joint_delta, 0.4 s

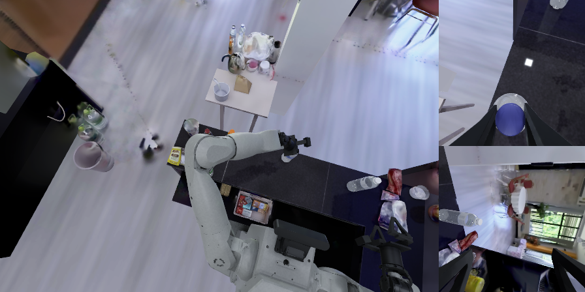R joints 23 -72 -91 155 1 -47 89, 274 -319 484, 94 0 -35, 35 0 94, 90. L joints -46 153 37 -108 108 14 17, 572 -23 203, 20 -61 -77, -95 -30 0, 30. Camera 117 264 1340, 29 9 -95, 30 -95 0

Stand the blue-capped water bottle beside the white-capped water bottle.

R500500500500500500500499 L485584520537562488480470
